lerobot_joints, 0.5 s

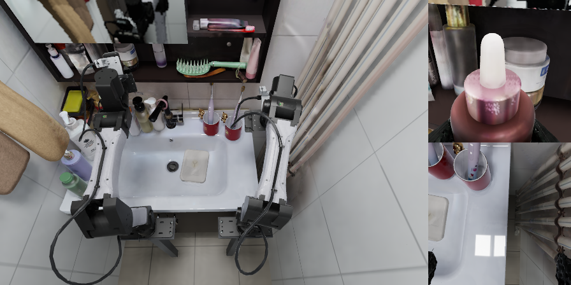R joints -13 76 98 -83 -6 -13, 275 -235 309, 49 -1 -87, 1 -100 2, 94. L joints 4 72 75 -8 -10 -1, 418 251 420, 96 25 -9, 25 -97 0, 49. Camera -191 -49 917, 54 -3 -84, -2 -100 2
{"right_j1.pos": -13.3, "right_j2.pos": 76.0, "right_j3.pos": 98.3, "right_j4.pos": -83.2, "right_j5.pos": -5.9, "right_j6.pos": -13.1, "right_grip.pos": 100, "left_j1.pos": 4.2, "left_j2.pos": 72.1, "left_j3.pos": 75.1, "left_j4.pos": -7.9, "left_j5.pos": -10.5, "left_j6.pos": -1.3, "left_grip.pos": 52}

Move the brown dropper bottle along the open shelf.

{"right_j1.pos": -13.3, "right_j2.pos": 76.0, "right_j3.pos": 98.3, "right_j4.pos": -83.2, "right_j5.pos": -5.9, "right_j6.pos": -13.1, "right_grip.pos": 100, "left_j1.pos": 11.8, "left_j2.pos": 83.1, "left_j3.pos": 81.8, "left_j4.pos": -5.9, "left_j5.pos": -12.2, "left_j6.pos": -1.0, "left_grip.pos": 6}
